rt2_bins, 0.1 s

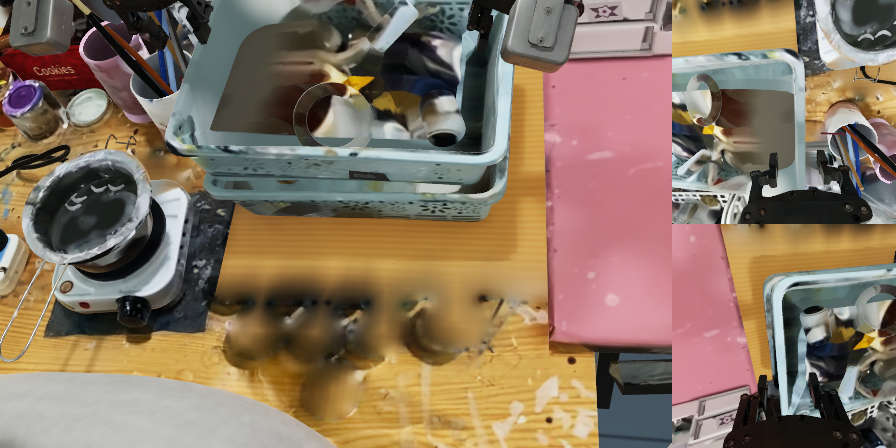R 516 -144 167, 1 28 -96, 0 96 28, 44. L 523 182 188, 0 -14 -99, 0 99 -14, 43. Camera 8 -195 688, 49 28 -82, 17 -96 -23

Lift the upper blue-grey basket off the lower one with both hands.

0 129 130 122 128 128 128 117 129 127 122 128 128 127 118
